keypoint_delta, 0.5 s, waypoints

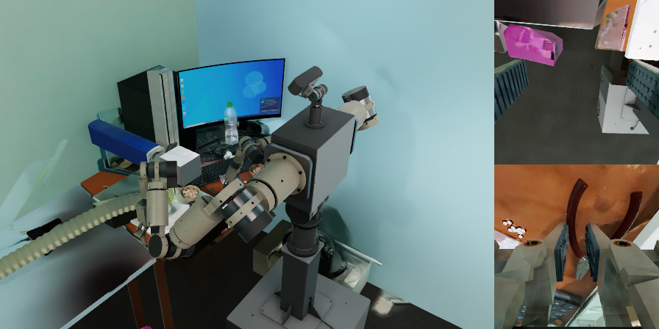R -102 1266 1625, -31 94 12, -38 -1 -92, 15. L -351 1138 1181, -3 100 2, 57 1 82, 76. Camera 1271, 0 56 83, 100 0 0

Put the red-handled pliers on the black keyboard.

R498492500497500487508500514
